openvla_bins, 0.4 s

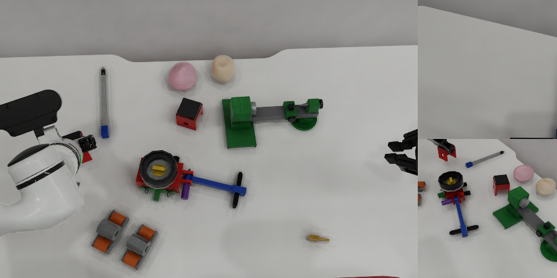R 297 21 666, -61 9 79, 41 -82 41, 17. L -257 13 797, -21 -10 97, 93 -34 16, 44. Camera 796, 0 -45 -90

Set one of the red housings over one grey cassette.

128 128 128 128 128 128 67 142 154 108 125 107 93 0
